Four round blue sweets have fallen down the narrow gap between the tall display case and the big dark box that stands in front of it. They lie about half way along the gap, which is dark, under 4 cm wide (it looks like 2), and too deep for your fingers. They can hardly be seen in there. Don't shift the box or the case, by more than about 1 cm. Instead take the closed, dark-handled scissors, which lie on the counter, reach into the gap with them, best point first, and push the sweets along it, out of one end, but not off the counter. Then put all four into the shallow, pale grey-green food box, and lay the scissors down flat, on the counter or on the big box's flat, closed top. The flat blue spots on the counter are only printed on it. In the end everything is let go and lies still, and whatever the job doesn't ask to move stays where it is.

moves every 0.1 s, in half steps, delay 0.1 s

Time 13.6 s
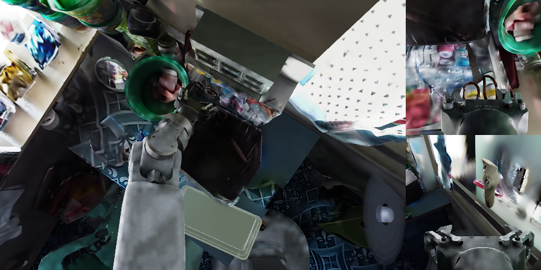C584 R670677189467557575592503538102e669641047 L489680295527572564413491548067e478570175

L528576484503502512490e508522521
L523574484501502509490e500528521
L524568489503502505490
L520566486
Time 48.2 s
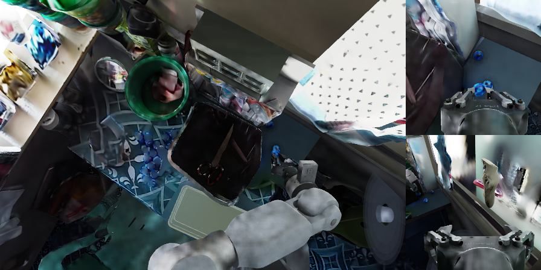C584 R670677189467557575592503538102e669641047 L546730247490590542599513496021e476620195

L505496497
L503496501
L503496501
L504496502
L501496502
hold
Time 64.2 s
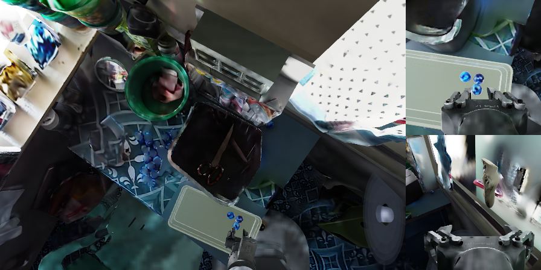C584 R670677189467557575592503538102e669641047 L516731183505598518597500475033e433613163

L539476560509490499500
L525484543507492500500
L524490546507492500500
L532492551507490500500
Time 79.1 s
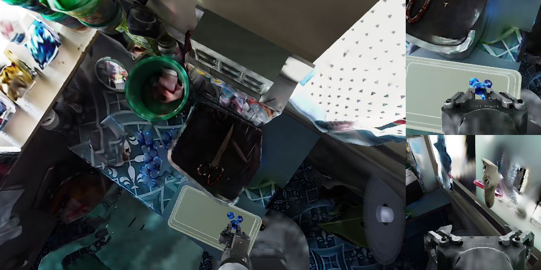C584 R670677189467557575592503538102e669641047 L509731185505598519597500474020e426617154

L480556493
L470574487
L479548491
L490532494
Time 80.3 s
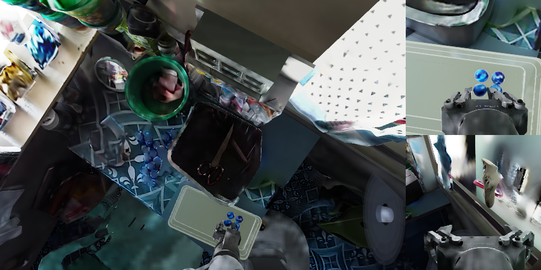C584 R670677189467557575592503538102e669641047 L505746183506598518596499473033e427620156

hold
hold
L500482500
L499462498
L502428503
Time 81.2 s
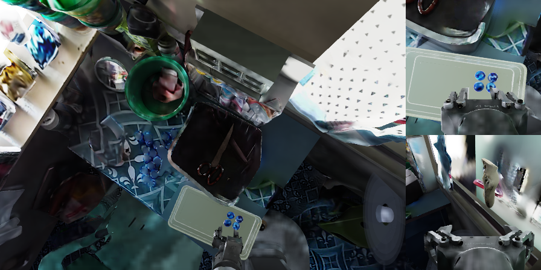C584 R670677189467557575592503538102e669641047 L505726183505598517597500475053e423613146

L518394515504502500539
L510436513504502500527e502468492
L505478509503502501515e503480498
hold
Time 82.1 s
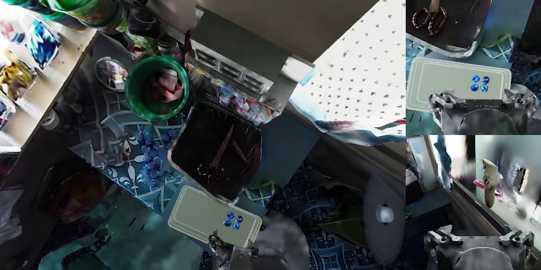C584 R670677189467557575592503538102e669641047 L508710185505598518596500474101e423607144

hold
hold
hold
hold
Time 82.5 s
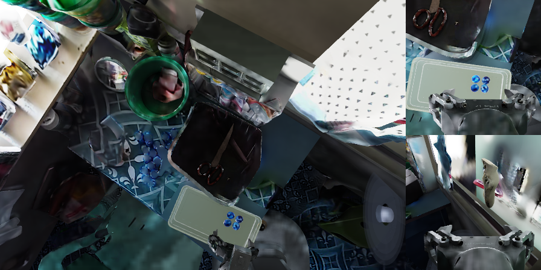C584 R670677189467557575592503538102e669641047 L508710185505598518596500474101e423607144

hold
hold
hold
hold
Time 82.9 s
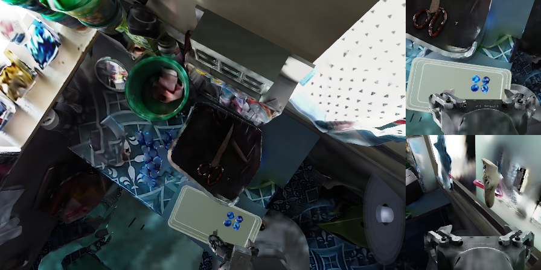C584 R670677189467557575592503538102e669641047 L508710185505598518596500474101e423607144

hold
hold
hold
hold
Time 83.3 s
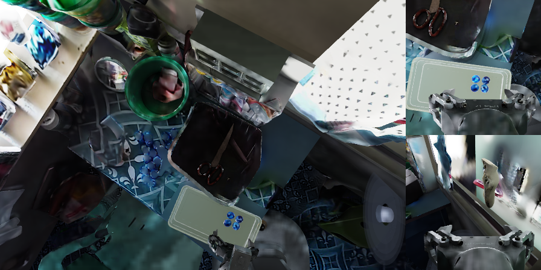C584 R670677189467557575592503538102e669641047 L508710185505598518596500474101e423607144

done
